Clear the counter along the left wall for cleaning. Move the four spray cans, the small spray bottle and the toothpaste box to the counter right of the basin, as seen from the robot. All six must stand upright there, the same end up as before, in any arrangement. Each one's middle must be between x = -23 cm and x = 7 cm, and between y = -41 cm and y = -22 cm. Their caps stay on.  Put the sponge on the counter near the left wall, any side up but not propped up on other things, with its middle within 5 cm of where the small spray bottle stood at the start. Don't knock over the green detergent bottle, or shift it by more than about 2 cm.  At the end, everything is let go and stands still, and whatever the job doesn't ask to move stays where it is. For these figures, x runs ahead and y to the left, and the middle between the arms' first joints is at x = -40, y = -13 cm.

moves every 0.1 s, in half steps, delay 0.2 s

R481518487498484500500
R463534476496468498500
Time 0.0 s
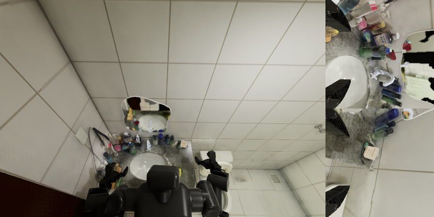C547 R591774369480562576597501526106e585758248 L422770346519558579597503474105e429731215

R464548465494464496500
R462548466494462496500
R460548466494462496500e551462474
R461546468494462496500e551464484
R462548466494462496500
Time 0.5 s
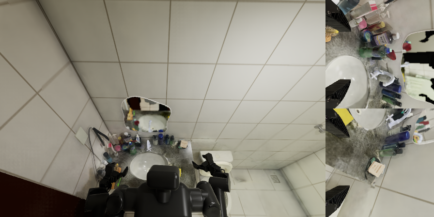C547 R581782363459564565585500553106e592752242 L422770346519558579597503474105e429731215

R460548466494462496500
R460548466494462496500
R459546468496462496500
R461546468496462496500
R459546468496462496500
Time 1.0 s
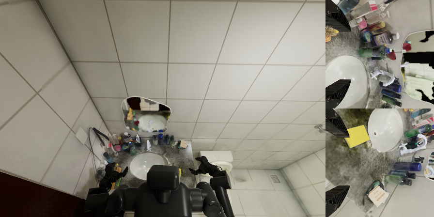C547 R570793355442567545561500579106e603745241 L422770346519558579597503474105e429731215

R463540474498464494500
R469532477498470496500
R475526481498476498500
R488516491500488498500
R490512492500490498500
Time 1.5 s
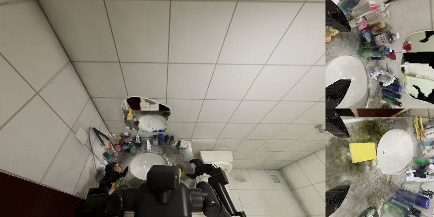C547 R560803347433570524534501594106e610743247 L422770346519558579597503474105e429731215

R488514491500488498500
R488514493500488498500
R492510494500490498500
R494508494500492498500
R494508494500492498500
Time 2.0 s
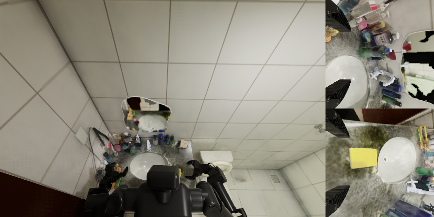C547 R557806345432571516523500597106e612743251 L422770346519558579597503474105e429731215

R494508496500492500500
R494508496500492500500
R496506496500494498500
R498504498
hold
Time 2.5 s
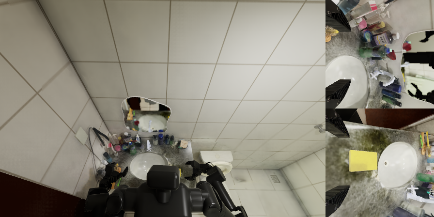C547 R555808343431572512518500598106e613743253 L422770346519558579597503474105e429731215

hold
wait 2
R482520505500488500500
R466536507500478500500
R464538510500480500500
R478522507500488500500
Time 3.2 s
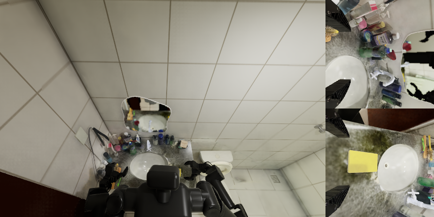C547 R552811343431572508511500599106e613744256 L422770346519558579597503474105e429731215

R482516503
R480518503
R480518501
R484516501
R486512501
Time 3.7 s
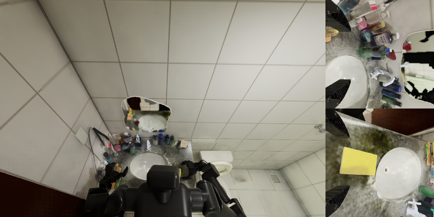C547 R546818344431572502503500600106e612747263 L422770346519558579597503474105e429731215

R488510501
R490508500
R490508500
R490508500
R490508500
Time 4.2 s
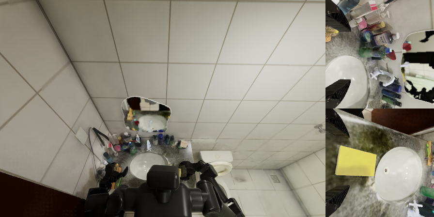C547 R544820344431572502503500600106e610749263 L422770346519558579597503474105e429731215

R494506502
hold
hold
hold
hold
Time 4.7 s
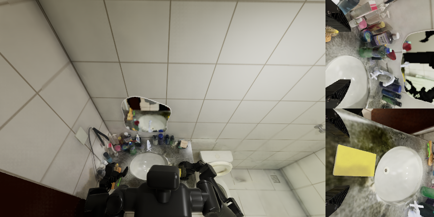C547 R543821345431572502503500600106e609750264 L422770346519558579597503474105e429731215

R498500500500500502460
R500500500500500502460
R500500500500502500460
R500498500500500500460
R500498498500500500460
R500500500500500500460
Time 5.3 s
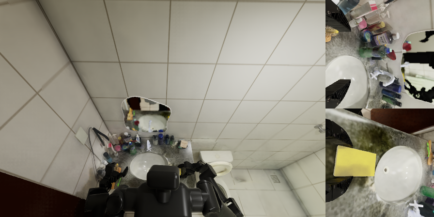C547 R543821345431572503504500600063e609750264 L422770346519558579597503474105e429731215

R500500500500500500460
R500500500500500500460
R507488518500484500490
R512476538500468500490
R518480557504464498490
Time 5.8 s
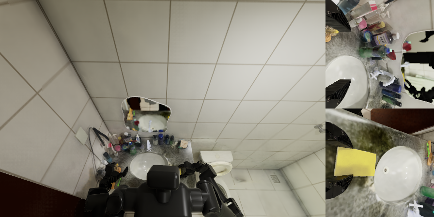C547 R543821344430571498499501600063e609750268 L422770346519558579597503474105e429731215

R518488557504464500490
R516498551502468500490
R512502548502472500490
R508502536500478500490
R507506530500484498490
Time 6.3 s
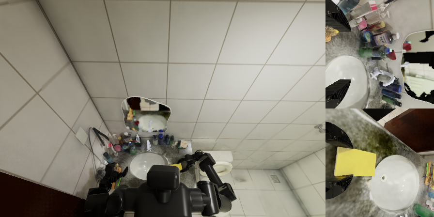C547 R547818356434572477467500594063e607751289 L422770346519558579597503474105e429731215

R505508522500486500490
R503508518500488500490e496486544
R503506516500492500490e502482538
R509506512500492498490
R506506510500492498490
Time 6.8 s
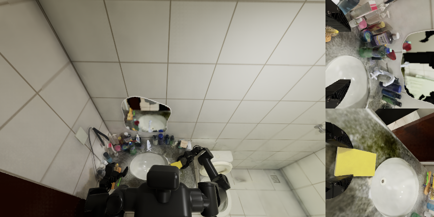C547 R547820361437571470457500590063e603750301 L422770346519558579597503474105e429731215

R502506510500492500490
R503506512500494500490
R502504508e503486522
Re511486512
R508502498
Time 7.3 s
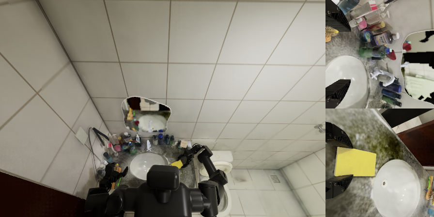C547 R548821363438571466452500588063e601748308 L422770346519558579597503474105e429731215

hold
hold
hold
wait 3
R500500500500498500540 L489514517498484500460
R500500500500498500540 L477528531496468498460
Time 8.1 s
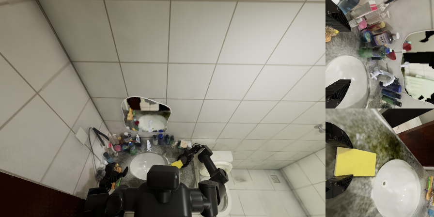C547 R549821363439572466451500587063e602746309 L422770346519558579597503474105e429732216

R506472504500500500538 L488522537500470496460e495542534
R512444507500500500521 L491518532500474496473e489532530
R519438511502500500508e542470496 L489522522496478498490
R530448493500510502500e559466473 L489518526500478498500
R547458476498518502500 L487518531500476498500e506538538
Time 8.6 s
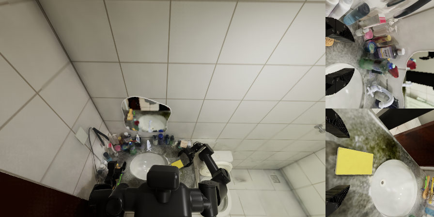C547 R550812365438571466452500588106e608743306 L416776353498561580600502501061e430741223

R551468470498518502500 L489520526498478498500e496530536
R551472470498520504500 L489520526498478498500
R555472468498524504500 L487524527498476498500
R555480468496522502500 L493518528500478496500e510530540
R555484466496520504500 L489518528500478496500e504526540
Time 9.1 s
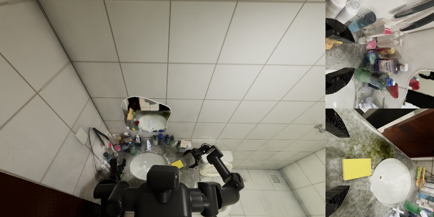C547 R562802359430568479470499595106e622734294 L411782359480562576597502524060e433751233

R559484465498524506500 L483524529498474498500
R553488468498522502500 L491520526500478498500
R553492466498520502500 L493518530500480496500e510522540
R558490461498524506500 L485524529498474498500e504522546
R555498466496520502500 L489520526500480498500
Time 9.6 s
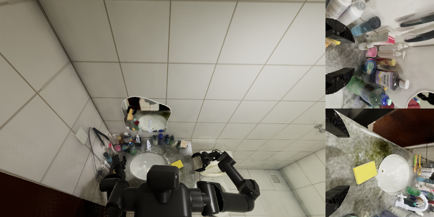C547 R575797353423564494491498600106e632719283 L407787365465563569589501545060e439759245

R554502462496520502500 L493522528500480496500
R558496463498526506500 L481526529498472498500
R556504462496520500500 L491520528500478496500e496512540
R556508458496518500500 L491520528500478496500e482508537
R562502455498524506500 L479528529498474500500
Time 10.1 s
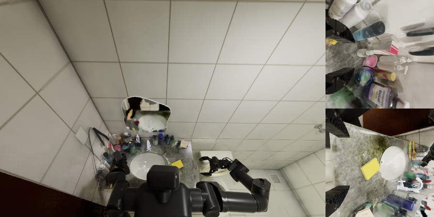C547 R587794347420560510511498599106e638702280 L403793371452565559578500562060e443764256

R556508458496520502500 L491524528500480498500
R554510458496520502500 L487528531500480496500
R561500465500526506500 L475536535498474496500e486506555
R552506464498520502500 L483530531498480496500e472502543
R552506464498520502500 L493512516500494500500
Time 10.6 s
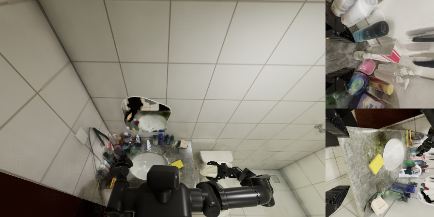C547 R600793340421555528532499595106e638693283 L398799377442566547563500578060e443766266

R561500465502526504500 L500502506
R550506464500520504500 Le466494495
R548508462500520504500 Le456492494
R559502465502526504500 L500504498
R548508464500520504500 L502504498
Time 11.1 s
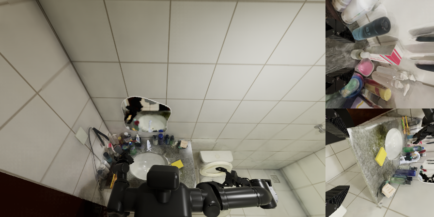C547 R614793333427552544551499586106e638695280 L396801380440567544558499582060e437766270

R546508464500520504500 Le464492498
R551502470504524504500 Le454490496
R544506464502520504500
R523506477500510502500 L502504498
R517504483500508500500
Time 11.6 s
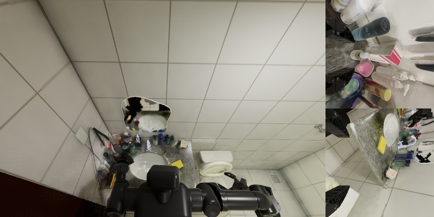C547 R629793325437547562570500571106e638701273 L396802380439567544558500581060e431764269

R523500487502510500500 Le468492499
R521504481502508502500 Le468492501
R517502485502506502500
R516502489502506500500
R512500491500506500500
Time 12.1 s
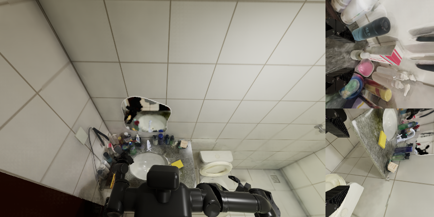C547 R634794322441545567575500566106e637703270 L396802380439567544558500581060e428764269

R510502492
R508500492500502502500
R510500494502504500500 Le482494503
R508502492502504500500 Le482494503
R506500494
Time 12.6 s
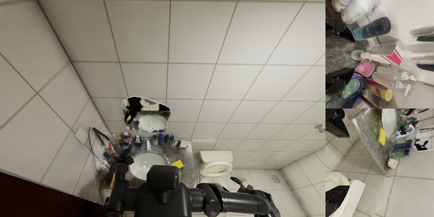C547 R637794321444545570578500562106e637705268 L396802380440567543558499582060e427763269

R502500496
hold
hold
hold
hold
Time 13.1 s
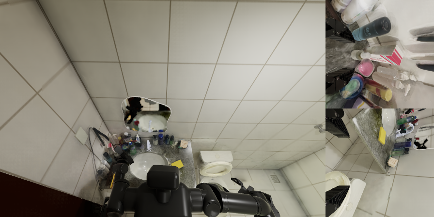C547 R638794320445544571579500561106e637705268 L396802380440567543558500581060e426763269

hold
hold
L485520513498500500490
L469538523498500500490
L465538528500498500493
L475524519
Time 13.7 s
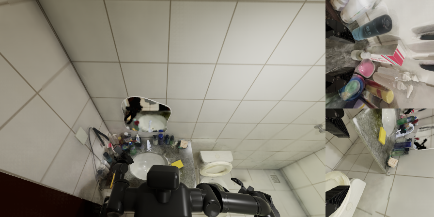C547 R638794320445544571579500562106e637705267 L393806382440567543558500581053e425763270

L481518517
L481516517
L483516515
L487512513e484494509
L488508511e482494509
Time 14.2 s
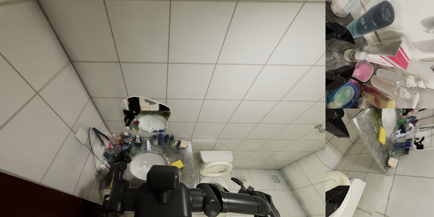C547 R638794320445544571579500562106e637705267 L388813386440568542558500582051e424762275

L490506508
L494506508
L494504508
L492504508
L492504508
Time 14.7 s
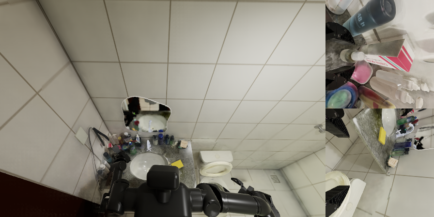C547 R638794320445544571579500562106e637705267 L386815387440568542558500582051e422762276

L496502506
L498498506
L500496506
L500496504
L500496504
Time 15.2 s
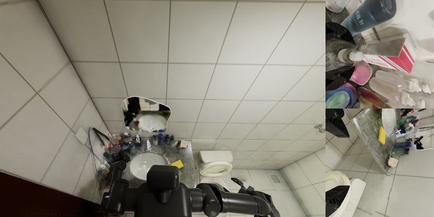C547 R638794320445544571579500562106e637705267 L385816388439567542557500582051e422761277

L500496504
L500498502
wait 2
L500500500500502500460
L500500500500502500460
L500500498500500500460
L500502498500500500468
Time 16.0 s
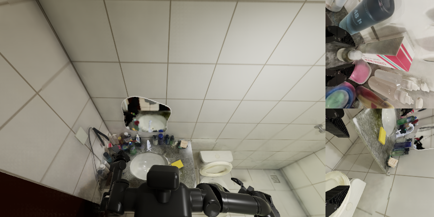C547 R638794320445544571579500562106e637705267 L385816389440567543558500581037e421761277

L500502500500500500468
L500502500500500500468
L525474485
L551448472
L573434469
L579432467
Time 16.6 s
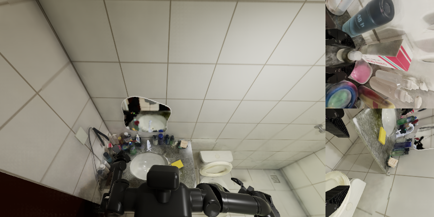C547 R638794320445544571579500562106e637705267 L389811385439567542558501582033e422762275

L551460482
L518486497
hold
hold
hold
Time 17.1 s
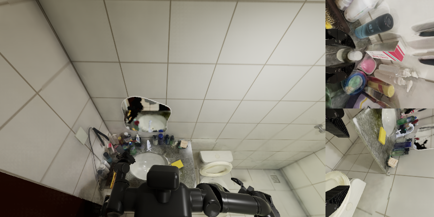C547 R638794320445544571579500562106e637705267 L400802381440567543558500581033e425762270

L528494493500510500490
L557490486500522500490
L567490481500526500490
L567490479500524500490
L569490481500526500490
L569490483500526500490
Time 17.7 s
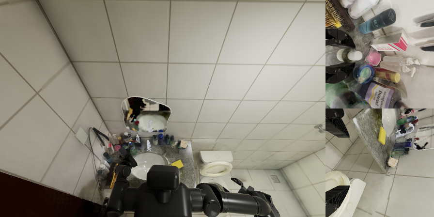C547 R638794320445544571579500562106e637705267 L412800377447567552570500571033e424761264

L567490483500524502490e505496474
L571490485500526500490e509498476
L571490485500524498490
L568490487500524500490
L572490487500526500490
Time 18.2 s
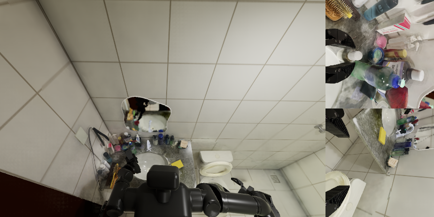C547 R638794320445544571579500562106e637705267 L430797373460567563584500553033e422759257

L570490487500526500490
L572492489500526500490
L572492491500526500490e502500498
L572492491500526500490e504502500
L572492493502526500490
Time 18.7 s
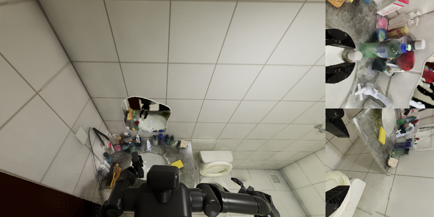C547 R638794320445544571579500562106e637705267 L446796371474567569594500534033e420758256

L574494495502526500490
L572494495500526500490
L572494495500526500490
L572494495502526500490
L572496493502526500490
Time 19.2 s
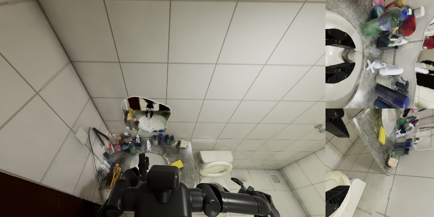C547 R638794320445544571579500562106e637705267 L466795368493567574600500509033e420758259

L572498489500526500490
L572500489500526500490e509508516
L570502489502526500490e509508516
L569504485502526498490
L569506481500526500490
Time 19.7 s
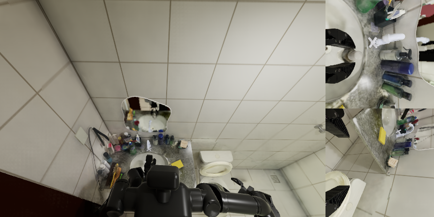C547 R638794320445544571579500562106e637705267 L485795365510567574599500486033e420760264

L565508479500526502490
L567508477500526500490
L565512475500526500490
L563510475502526500490
L561510473502528502490
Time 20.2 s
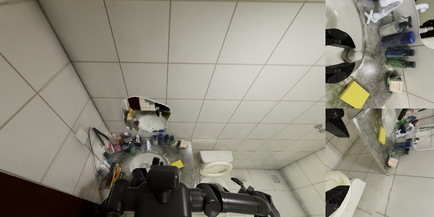C547 R638794320445544571579500562106e637705267 L501797360526567570594500465033e420760268

L563512469500528502490
L557510472500526500490e511506520
L559510471500526500490e511504520
L563510467500526500490
L559508469500526500490
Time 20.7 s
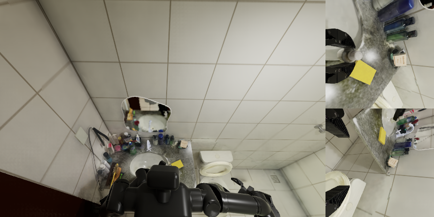C547 R638794320445544571579500562106e637705267 L518800351544567560581500441033e421761275

L557510470500526500490
L561510469502526500490
L557510470502526500490
L559512469500526500490
L561514471500526500490
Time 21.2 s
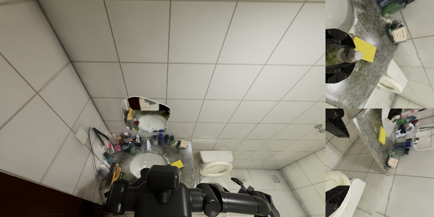C547 R638794320445544571579500562106e637705267 L534803342557567548565500424033e424762283

L559514469502526500490
L553520476502522500490
L547524480500518500490e527504523
L539522484500516502490
L532518489500512500490
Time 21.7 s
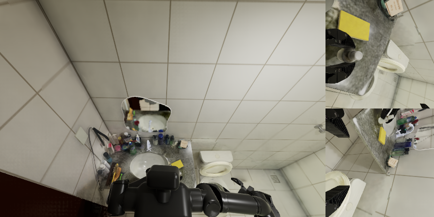C547 R638794320445544571579500562106e637705267 L547807335565567536549500413033e428762291

L522512495502508500490
L512516499
L510514504
L506516504
L506512504
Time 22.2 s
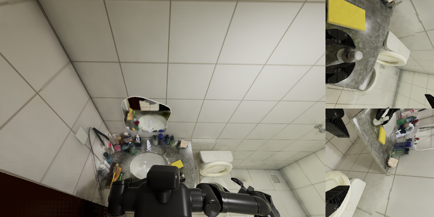C547 R638794320445544571579500562106e637705267 L553811333568567531542500409033e432763294

L506510504
L506510504
L504510504
L504510504
L504506504
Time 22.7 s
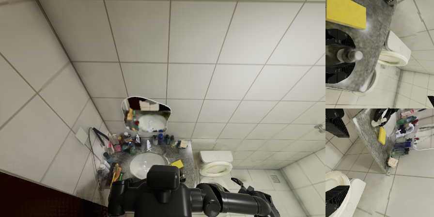C547 R638794320445544571579500562106e637705267 L554815333568567531542500409033e433763294

L504502502
hold
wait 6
L500500500500500500527
L500500500500500500527
L500500500500500500524
